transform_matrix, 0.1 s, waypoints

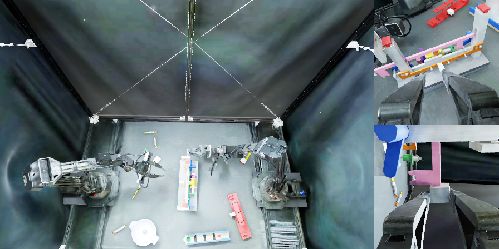R 173 -16 134, -8 100 -1, -9 0 100, 23. L 42 114 193, -17 -91 -38, -93 28 -25, 20. Camera -219 19 1244, 45 -2 -89, 1 -100 2
right matrix: -0.993 -0.090 -0.079 0.173 -0.080 0.004 0.997 -0.016 -0.090 0.996 -0.011 0.134; gripper: 0.023
left matrix: -0.329 -0.928 -0.173 0.042 -0.308 0.279 -0.910 0.114 0.893 -0.246 -0.377 0.193; gripper: 0.020

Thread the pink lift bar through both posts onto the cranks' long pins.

right matrix: -0.992 -0.094 -0.083 0.167 -0.084 0.001 0.996 -0.017 -0.094 0.996 -0.009 0.135; gripper: 0.000
left matrix: -0.320 -0.930 -0.182 0.042 -0.307 0.284 -0.908 0.114 0.896 -0.235 -0.376 0.193; gripper: 0.019
